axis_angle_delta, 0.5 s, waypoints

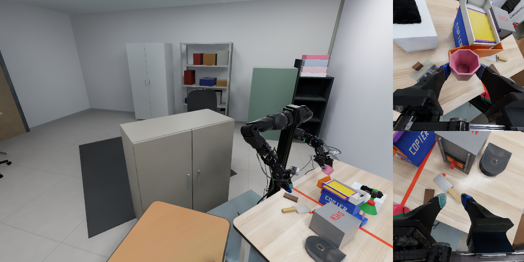R 205 -221 150, 60 25 -76, 38 -92 0, 30. L 231 157 145, 67 -47 -57, -32 -88 35, 50. Camera 590 -1112 843, -76 52 -39, 56 83 0

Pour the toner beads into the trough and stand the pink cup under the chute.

right position: 0.0 0.0 0.0; gripper: 3.0
left position: -1.4 0.3 -6.4; rotation: 0.60 -0.77 -0.20 12.1; gripper: 4.3
